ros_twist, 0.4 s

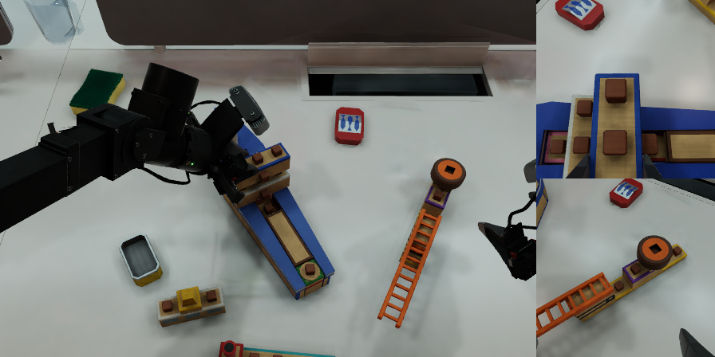R 323 -305 189, 65 40 -64, 53 -85 1, 87. L 432 36 133, 35 -62 -71, -87 -49 0, 31. Camera -3 -8 719, 57 2 -82, 3 -100 0

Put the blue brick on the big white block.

right_twist: {linear: {x: 0.000, y: 0.000, z: 0.000}, angular: {x: 0.00, y: 0.00, z: 0.00}}
right_gripper: {position: 0.089}
left_twist: {linear: {x: -0.004, y: 0.005, z: -0.012}, angular: {x: -0.01, y: 0.02, z: 0.00}}
left_gripper: {position: 0.000}
